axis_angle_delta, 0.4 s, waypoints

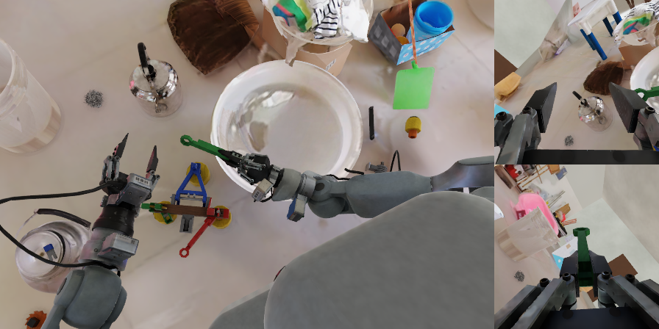R 406 -3 378, 71 67 24, 14 -46 88, 12. L 436 147 541, 83 -52 -20, -53 -62 -58, 58. Camera 110 68 1198, 28 -14 -95, -44 -90 0

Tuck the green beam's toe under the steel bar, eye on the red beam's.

right position: 0.0 0.0 0.0; gripper: 0.0
left position: -2.2 -2.6 -3.0; rotation: -0.66 0.74 0.07 25.9; gripper: 6.0
